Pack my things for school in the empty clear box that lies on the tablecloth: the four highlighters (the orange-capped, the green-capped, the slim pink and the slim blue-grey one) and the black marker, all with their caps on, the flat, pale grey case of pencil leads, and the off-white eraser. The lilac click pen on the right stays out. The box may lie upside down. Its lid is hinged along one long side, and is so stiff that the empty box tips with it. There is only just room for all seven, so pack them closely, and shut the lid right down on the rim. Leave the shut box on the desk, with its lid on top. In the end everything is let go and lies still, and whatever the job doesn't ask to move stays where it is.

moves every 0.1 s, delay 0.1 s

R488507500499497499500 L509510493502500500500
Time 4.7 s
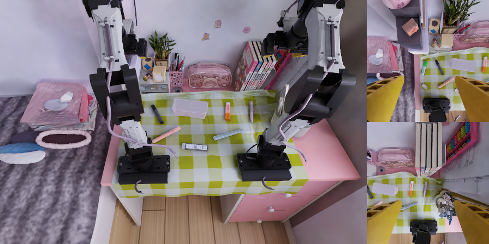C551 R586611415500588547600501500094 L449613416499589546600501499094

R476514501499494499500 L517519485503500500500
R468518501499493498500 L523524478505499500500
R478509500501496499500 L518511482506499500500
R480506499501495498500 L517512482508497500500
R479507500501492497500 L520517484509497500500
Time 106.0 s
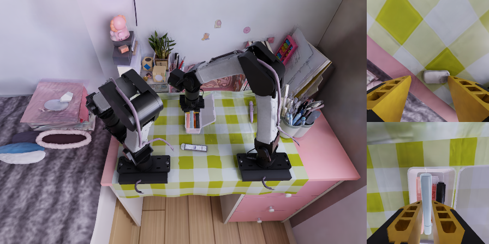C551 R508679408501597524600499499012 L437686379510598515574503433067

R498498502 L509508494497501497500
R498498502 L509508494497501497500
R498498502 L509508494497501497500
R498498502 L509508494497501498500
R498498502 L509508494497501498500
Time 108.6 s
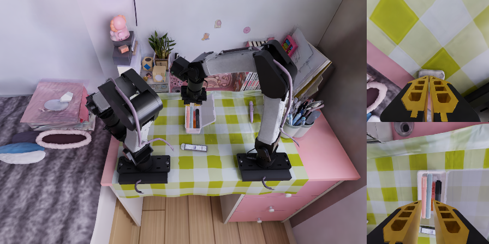C551 R508665409494596528600506502018 L438686378512598513574499433000

R505477476502475499500 L506507497
R506481470502472499500 L506507497
R508493463501470498500 L506507497
R510502460500469496500 L506507497
R510507461500469496500 L516497501500503500500
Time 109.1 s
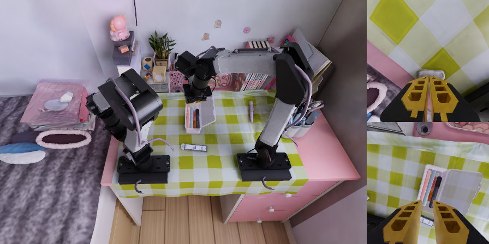C551 R510658401485595528595505532018 L438686378512598513574499433000

R509509462500470497500 L527487505500505500500
R507507472500477498500 L525488505501504499500
R506507475500480498500 L528488507501505498500
R505508476500481499500 L533488511501509498500
R506510473500480498500 L540485514501512498500
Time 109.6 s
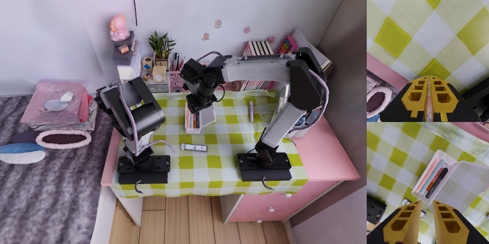C551 R512660392481595525583502556018 L447682381512599512565501424000

R505508478500484499500 L529488511502507499500
R505508479500484499500 L530490510501506498500
R506510477500483499500 L535490510501508498500
R507511474499481498500 L541489513501511498500
R506509479499484499500 L529492508500506499500
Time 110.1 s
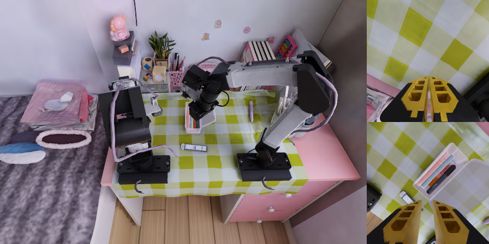C551 R513662386478595522571500571018 L461678387515598512550503413000

R506510479500484499500 L529493507500506499500
R507511477500483499500 L533494508499508499500
R508513474500480498500 L539493511499511499500
R506510480499485499500 L527495509500507500500
R506511479499484499500 L527495510500507500500
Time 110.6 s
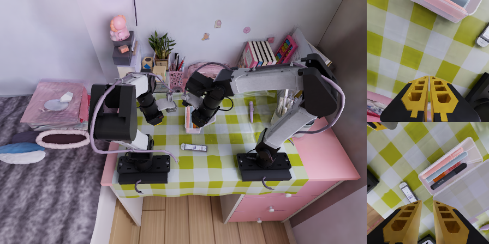C551 R515665381476595518557499582018 L474675392518598510536503407000

R506512478499483499500 L531495511500509500500
R508515474499480499500 L539495514501513500500
R507512479499484499500 L527496509501508500500
R507512479499484499500 L527497508501509501500
R506513479500483499500 L532497510501511501500
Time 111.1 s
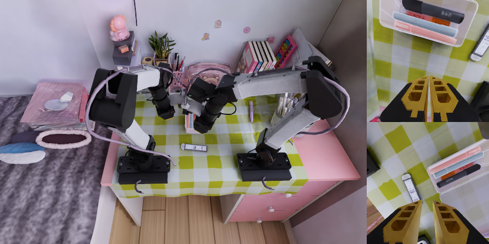C551 R515668376474595514543498590018 L486673397519598509523504403000

R508515477500481499500 L537497513501513501500
R508513480499485499500 L527498508500509501500
R507512483499486499500 L522500506500508501500
R506511484499487499500 L520501505501507501500
R507512484499488499500 L521502506501508501500
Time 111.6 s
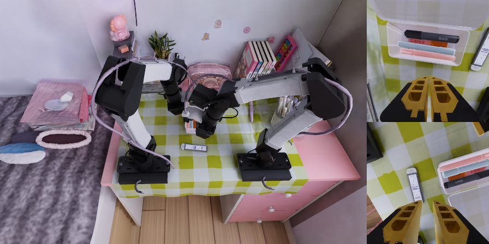C551 R516672372473596511528497596018 L498672402521598507509505401000

R507511485499489499500 L518502504500507501500
R506510486499490499500 L515502503500506501500
R506509487499491500500 L512501502501506500500
R506509487498492500500 L511501501501506500500
R507509487498492499500 L511501501501506501500
